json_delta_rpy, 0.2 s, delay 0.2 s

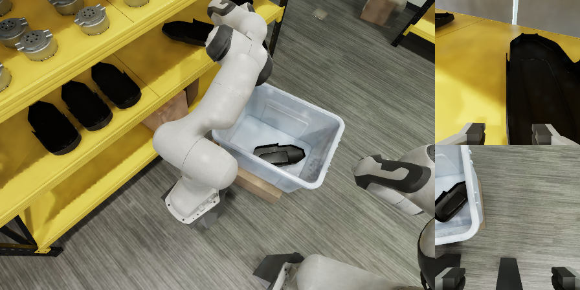R 383 -215 557, 0 0 -100, 8 -100 0, 76. L 566 753 481, -32 63 -71, 89 45 1, 39. Camera -146 26 1377, 31 29 -91, 68 -73 0

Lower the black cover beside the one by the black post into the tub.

{"right": {"grip": 0.97}, "left": {"position": {"x": -2.5, "y": 3.9, "z": -9.7}, "rotation": {"roll": 0.4, "pitch": 0.1, "yaw": 0.4}}}
